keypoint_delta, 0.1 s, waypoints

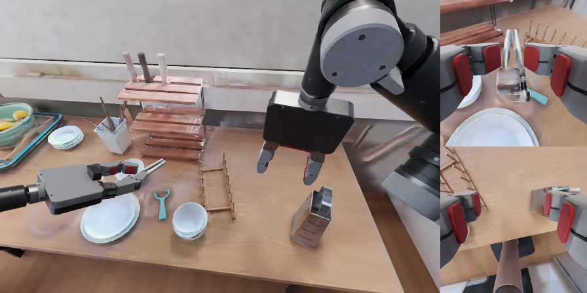R 177 462 359, 7 98 18, 94 -1 -35, 106. L -271 574 443, 62 50 61, 70 -1 -71, 24. Base. Camera 741, 0 71 71, 100 0 0

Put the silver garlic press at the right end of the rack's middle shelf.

R500500500500500500500500499 L501501499496499504503499498 B494482498
